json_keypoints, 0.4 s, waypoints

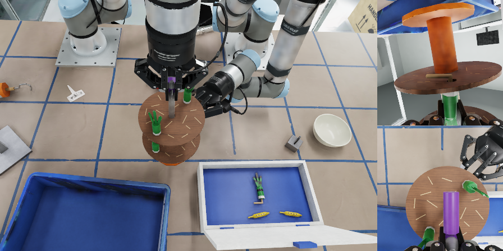R 569 6 408, 0 0 -100, 0 100 0, 15. L 514 47 237, 72 -69 0, 68 71 17, 18. Camera 878 10 813, -50 6 -86, 2 100 6
{"right": {"points": [568.5, 6.5, 528.4, 568.9, -11.2, 408.5, 569.0, 23.6, 408.4]}, "left": {"points": [427.6, 129.6, 236.8, 527.2, 60.2, 240.5, 501.4, 33.2, 234.2]}}

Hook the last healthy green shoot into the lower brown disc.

{"right": {"points": [568.6, 6.5, 528.2, 568.9, -3.8, 408.2, 569.0, 16.2, 408.2]}, "left": {"points": [431.8, 133.7, 237.3, 525.3, 57.9, 237.7, 511.5, 43.4, 236.9]}}
